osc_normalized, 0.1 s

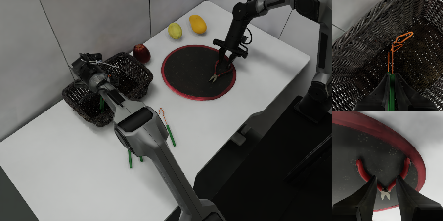R 348 -255 33, -8 35 -93, -99 -17 2, 29. L 558 195 85, 28 -26 -93, -65 -76 2, 7. Camera -14 451 839, 38 -39 -84, -71 -71 1

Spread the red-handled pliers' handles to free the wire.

[0.002, 0.000, -0.003, 0.000, 0.000, 0.000, 0.42, -0.001, 0.001, -0.028, 0.009, 0.004, -0.003, 1.00]
